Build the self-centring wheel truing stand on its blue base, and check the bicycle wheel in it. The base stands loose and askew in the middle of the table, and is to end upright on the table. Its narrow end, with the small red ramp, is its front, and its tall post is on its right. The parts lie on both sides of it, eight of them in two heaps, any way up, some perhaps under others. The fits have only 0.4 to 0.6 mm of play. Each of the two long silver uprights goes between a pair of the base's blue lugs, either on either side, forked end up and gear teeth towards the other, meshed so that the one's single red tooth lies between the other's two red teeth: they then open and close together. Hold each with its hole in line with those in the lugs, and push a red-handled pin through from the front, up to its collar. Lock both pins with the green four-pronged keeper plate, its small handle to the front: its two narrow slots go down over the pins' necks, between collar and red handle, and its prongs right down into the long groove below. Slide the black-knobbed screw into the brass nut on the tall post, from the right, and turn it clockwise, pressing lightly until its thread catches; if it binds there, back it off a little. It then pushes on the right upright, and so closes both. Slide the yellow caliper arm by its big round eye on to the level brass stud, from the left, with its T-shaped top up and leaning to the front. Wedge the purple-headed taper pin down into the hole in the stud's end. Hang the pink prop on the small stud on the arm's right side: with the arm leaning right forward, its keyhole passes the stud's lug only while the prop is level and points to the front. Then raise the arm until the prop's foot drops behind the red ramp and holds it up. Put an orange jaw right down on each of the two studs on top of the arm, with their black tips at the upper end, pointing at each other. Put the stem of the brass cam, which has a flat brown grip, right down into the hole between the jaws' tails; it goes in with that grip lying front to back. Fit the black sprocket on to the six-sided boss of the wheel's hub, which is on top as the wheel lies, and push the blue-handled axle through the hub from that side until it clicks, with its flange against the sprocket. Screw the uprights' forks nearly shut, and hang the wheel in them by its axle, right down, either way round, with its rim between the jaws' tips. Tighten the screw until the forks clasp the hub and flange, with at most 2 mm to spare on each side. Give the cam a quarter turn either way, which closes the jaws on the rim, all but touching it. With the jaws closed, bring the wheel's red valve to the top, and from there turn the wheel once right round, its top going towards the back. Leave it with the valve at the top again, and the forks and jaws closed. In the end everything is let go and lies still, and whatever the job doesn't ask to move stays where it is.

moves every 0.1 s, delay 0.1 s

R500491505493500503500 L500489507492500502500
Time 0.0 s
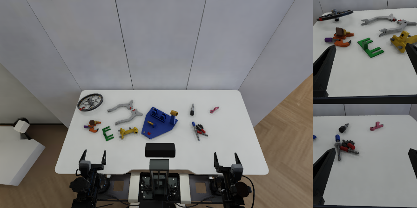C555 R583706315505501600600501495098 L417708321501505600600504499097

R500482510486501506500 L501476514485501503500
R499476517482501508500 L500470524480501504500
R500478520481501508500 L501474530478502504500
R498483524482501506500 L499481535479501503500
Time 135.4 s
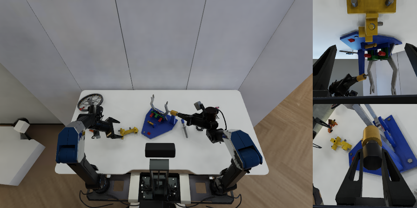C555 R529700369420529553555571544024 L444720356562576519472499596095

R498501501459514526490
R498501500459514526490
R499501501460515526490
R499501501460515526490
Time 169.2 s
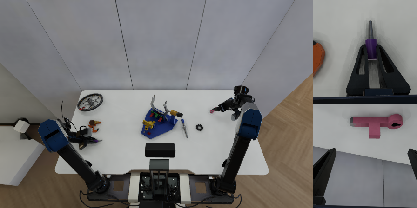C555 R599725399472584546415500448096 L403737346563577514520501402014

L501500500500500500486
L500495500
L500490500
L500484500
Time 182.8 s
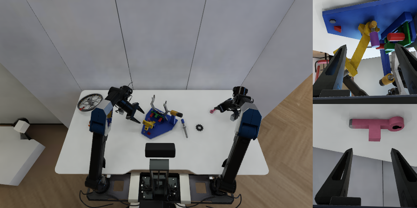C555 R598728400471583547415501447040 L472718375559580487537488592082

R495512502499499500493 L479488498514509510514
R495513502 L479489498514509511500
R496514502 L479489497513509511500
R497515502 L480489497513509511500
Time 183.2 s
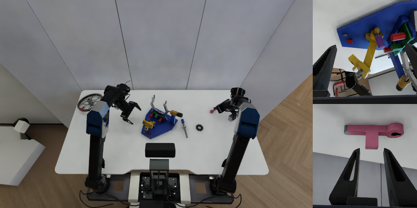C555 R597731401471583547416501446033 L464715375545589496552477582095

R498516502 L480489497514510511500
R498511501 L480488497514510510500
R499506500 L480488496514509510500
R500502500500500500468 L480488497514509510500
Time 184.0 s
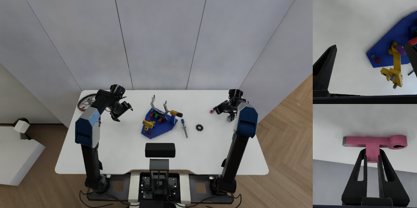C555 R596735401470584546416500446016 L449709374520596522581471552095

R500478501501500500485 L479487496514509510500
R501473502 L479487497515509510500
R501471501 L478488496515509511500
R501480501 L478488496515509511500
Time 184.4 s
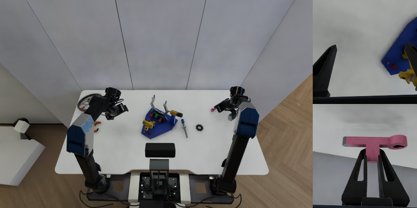C555 R596727401470584546416500446016 L441706374510592538591476533095

R500490502 L479487496514509510500
R500498500 L478487496514508510500
L478488496515508510500
L486492496510504506500
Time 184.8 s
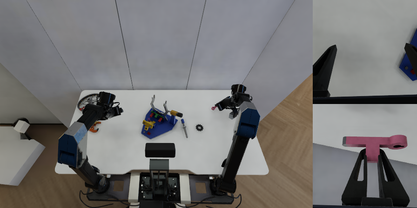C555 R596724402470583547416501446016 L434702373505585553598485516095

L487492495508504505500
L487492497509505506500
L485494497509504506500
L490495497506502504500
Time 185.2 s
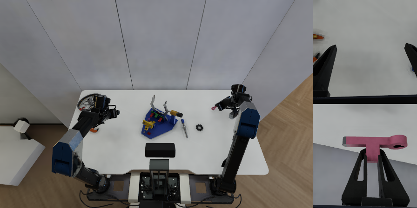C555 R596724402470583547416501446016 L431700373503579561599490508095

L492495498505502503500
L492496499505503504500
L490496498505503504500
L490496497505503504500
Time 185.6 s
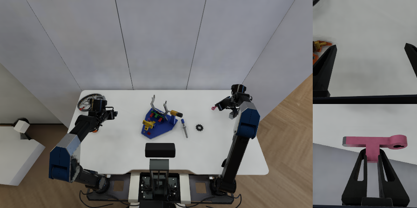C555 R596724402470583547416501446016 L427699372502575567600496502095

L491495498506503504500
L494496498504502502500
L496498498
L498499499
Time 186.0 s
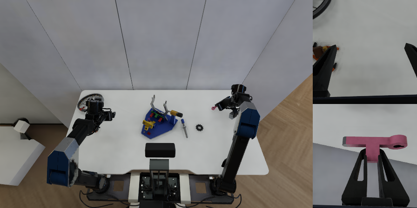C555 R596724402470583547416501446016 L425697372502571570600499498095

hold
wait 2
R495494494503494497490
R489489487506487494490
R486485483507484492490
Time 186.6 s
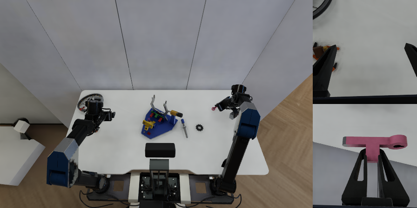C555 R595723399470583547421506439016 L425697372502571570600499498095

R484485483507484492490
R485487483507484492490
R485488483507484492490
R485489483508484492490
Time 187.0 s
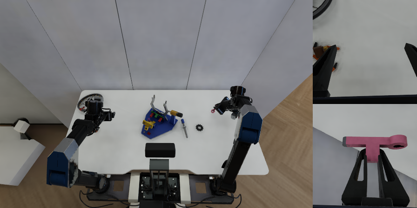C555 R589718393469582548438521424015 L425697372502571570600499498095

R485489484508484493490
R485490484507484493490
R485491485507484492490
R485492485508484492490
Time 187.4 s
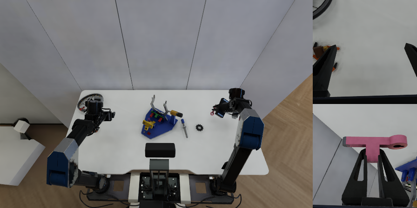C555 R585714387468581548457533416015 L425697372502571570600499498095

R485492485508484493490
R485493486508484493490
R485493486508484492490
R484494486508484492490
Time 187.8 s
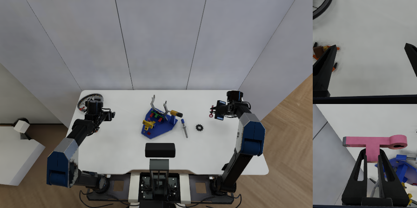C555 R578711381465580549485547413016 L425697372502571570600499498095

R484495486508484493490
R484496487509484493490
R484497487509484493490
R484497487508484492490
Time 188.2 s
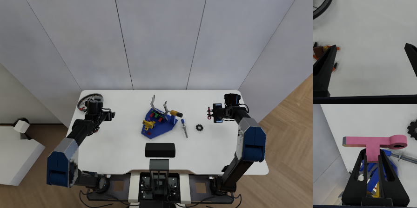C555 R573710376463578551510557419016 L425697372502571570600499498095

R484498488508485492490
R483498489509485492490
R483499488509484493490
R482500488509484493490
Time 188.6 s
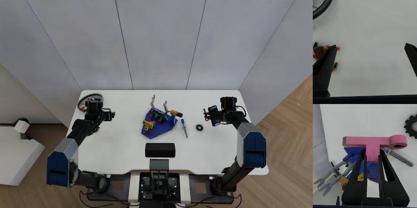C555 R566709371461576551533564431016 L425697372502571570600499498095

R482500489509485493490
R481501489509484493490
R481501489509484493490
R481502489509485493490
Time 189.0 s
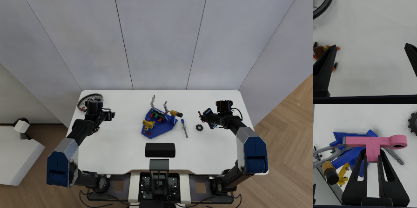C555 R559709367457574551553567448016 L425697372502571570600499498095

R481502490510485493490
R480503490510484493490
R480504490510484493490
R479505491510485493490
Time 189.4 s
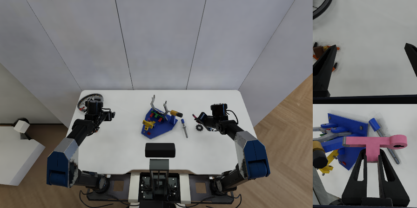C555 R552710364453572552569566471016 L425697372502571570600499498095

R478505491510485493490
R477505491510484493490
R477506491510484493490
R477507492510485493490
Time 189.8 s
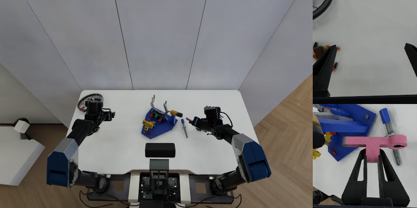C555 R544711361450570551579561496016 L425697372502571570600499498095

R476508492510485493490
R475508492511485494490
R475509492511484494490
R474511492510485493490
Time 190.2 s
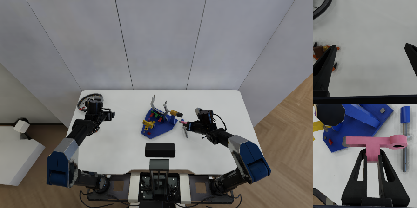C555 R535713358445566552583552522016 L425697372502571570600499498095

R474512493510485493490
R472512493511485494490
R472512494511485494490
R471513493510485493490
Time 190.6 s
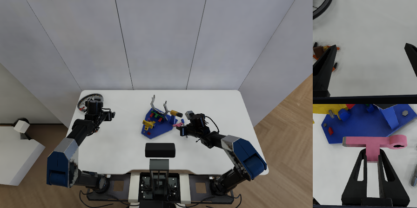C555 R525716356441563551580538546016 L425697372502571570600499498095

R471513494511485493490
R469514494511485494490
R469514495511486494490
R468515495511486494490
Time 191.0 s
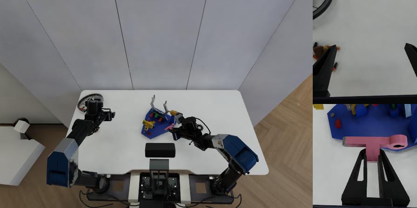C555 R513720355437560549572522566016 L425697372502571570600499498095

R468514496511486495490
R479510497507491497490
R482509498505493497490
R482506500506493498490
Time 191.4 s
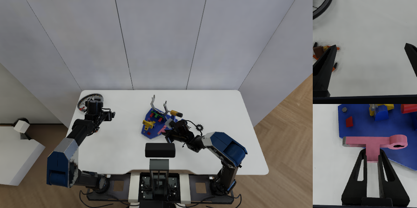C555 R505724353434559547563510577016 L425697372502571570600499498095

R480506500506493498490
R486507500504495498490
R488504501503497499490
R490503503503498499490
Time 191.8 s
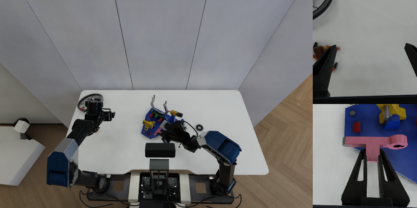C555 R499726353432558545558504582016 L425697372502571570600499498095

R490502503502498499490
R490502502502498500490
R491502502
R491504502502498499490
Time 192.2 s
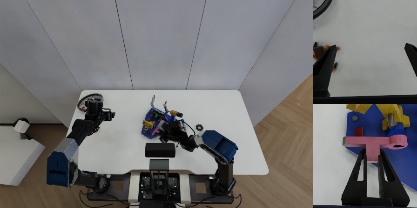C555 R496726354431557545556501583016 L425697372502571570600499498095

R493502502
R496501501
hold
hold
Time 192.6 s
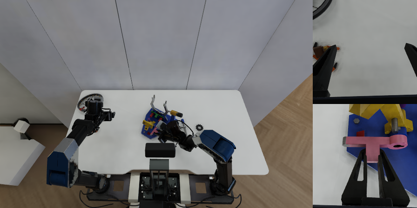C555 R494727355431557545555500584016 L425697372502571570600499498095

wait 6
R498501502
R495502503
R496502502
hold
hold
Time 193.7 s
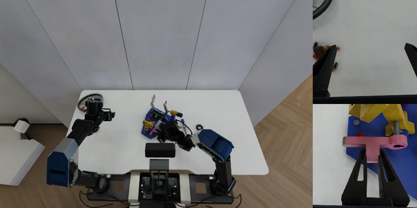C555 R493727355431557545555499584016 L425697372502571570600499498095

hold
R500498500
R500497500
R499499500
R498500501
R497500501
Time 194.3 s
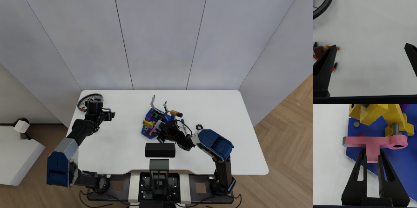C555 R493727356431556545554499584016 L425697372502571570600499498095

R497501502
R496501502
R495501503
R496500502
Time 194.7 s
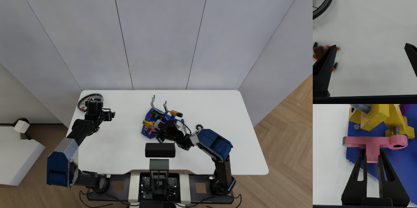C555 R491727357431557545554499584016 L425697372502571570600499498095

R495500503
R494500503
R495501503
R496501503
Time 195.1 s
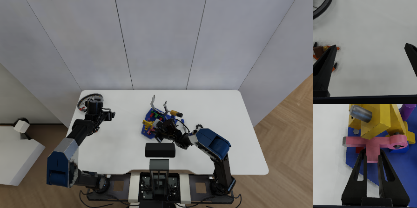C555 R490727358431557545554499584016 L425697372502571570600499498095

R495500503
R496500502
R498500501
hold
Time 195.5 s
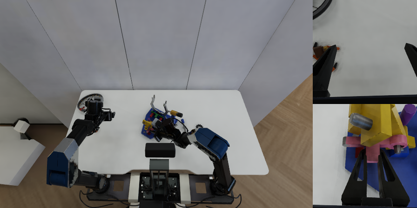C555 R488727359431557545554499584016 L425697372502571570600499498095

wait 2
R501503500506500496490
R502504500513500493490
R503505501516500491490
R503505502516500491490
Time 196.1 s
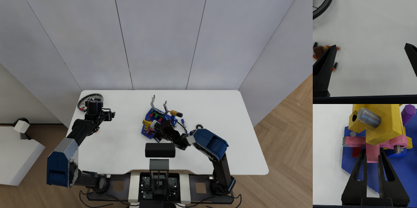C555 R489728359436555553554483583016 L425697372502571570600499498095

R504504503516500490490
R504503504515500490490
R505502505513500492490
R505502506512500494490
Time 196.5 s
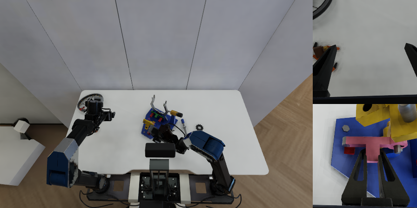C555 R490729361443551564549459577016 L425697372502571570600499498095

R505501505508501496490
R505502505508501494490
R505502506511500492490
R503502504508500495490
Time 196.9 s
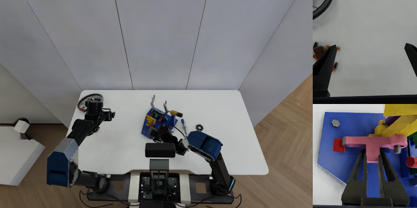C555 R492730363448547571545445570016 L425697372502571570600499498095

R502501501
hold
hold
hold
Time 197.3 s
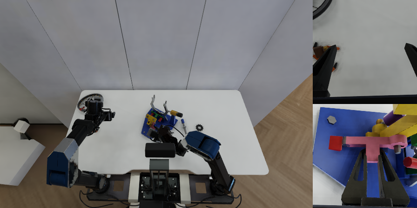C555 R492730364448546572545443568016 L425697372502571570600499498095

hold
R500500500
R500500500500500500514
R500500500500500500512
R500500500500500500510
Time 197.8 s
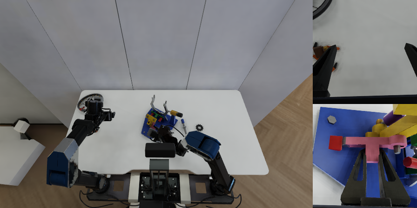C555 R492730364448545573545442568026 L425697372502571570600499498095

hold
hold
hold
R504497495
R507493491
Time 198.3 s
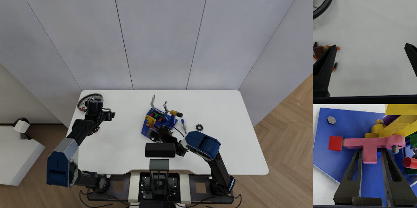C555 R492730363449546572545442568026 L425697372502571570600499498095

R508492489
R506492490
R505495492
R504495493
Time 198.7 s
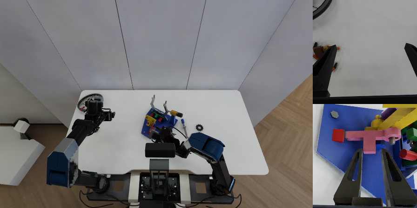C555 R495728360448545573545442568026 L425697372502571570600499498095

R504496493
R504496493
R504497494
R502497496
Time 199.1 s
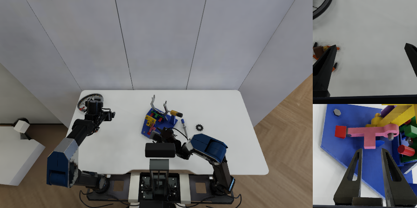C555 R496726358448545573545442568026 L425697372502571570600499498095

R501499498
hold
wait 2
R502486493496502508500 L495505501498493497500
R504472486494503515500 L490509502496486494500
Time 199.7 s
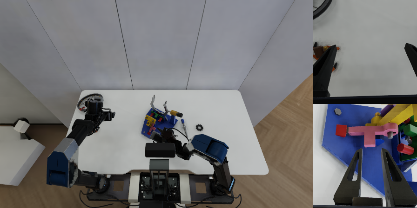C555 R497725357448546572548445569026 L425697372501571570600497501095

R503474489497501511500 L492508502496489497500
R504475489497501511500 L493508502496490497500
R506473487494503514500 L492509502495487494500
R504477489496502511500 L494507501496491496500
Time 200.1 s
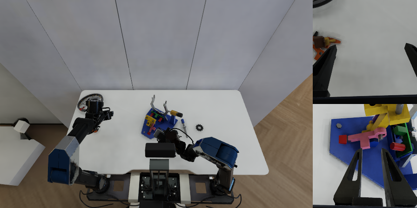C555 R499715352443540572560460570026 L421700372494575566598490520095

R503474489497502512500 L493508502496490497500
R505473487494504514500 L491508502496486495500
R505477490496502510500 L493507502496490496500
R504473489497502511500 L493508502496490496500
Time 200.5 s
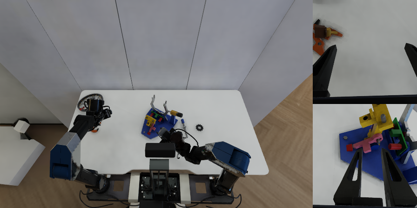C555 R500705348440534572568474569026 L418703372489579561593486534095

R505472487494503514500 L491509502495486495500
R503475489497502511500 L493507502496490497500
R504472490497502512500 L493508502496490496500
R505471487494503515500 L491509501496486494500
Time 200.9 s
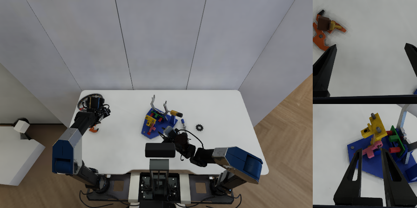C555 R502698344437530572573490568026 L416705373486582555585482549095

R504475490497502512500 L492507502496490496500
R500485495500500505500 L492508502496490497500
R499498499 L491509502495486495500
L489511502494483493500
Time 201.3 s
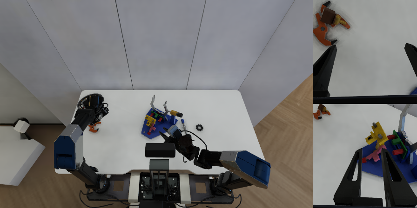C555 R503691341436526572575500567026 L413707373483586548574479564095

L489511503494483493500
L489512503494484493500
L489512503494484493500
L489512502493483493500
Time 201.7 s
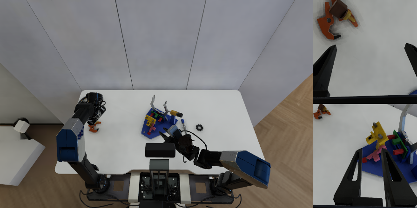C555 R503691341436526572575500567026 L409710373481590539557478579095

L489512502493483493500
L489513503494484493500
L489513503494484493500
L489512502494483492500
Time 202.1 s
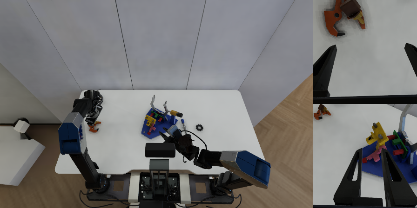C555 R503691341436526572575500567026 L405715374482595526532480593095

L489512502493483492500
L489512503493483493500
L489513503494483493500
L489513503494484493500
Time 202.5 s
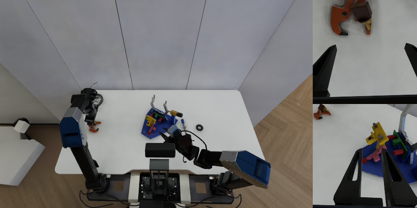C555 R503691341436526572575500567026 L401718375487598516507485599095

L489513502494483493500
L490512502494484493500
L492511502495487494500
L492509502496490495500
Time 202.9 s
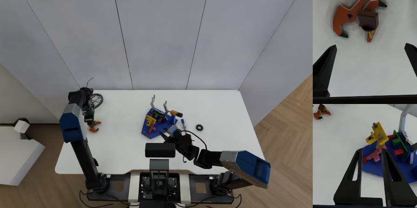C555 R503691341436526572575500567026 L398722375493600507484492598095

L496506501497495497500
L496505501497494497500
L496505501497492496500
L494507501497490496500
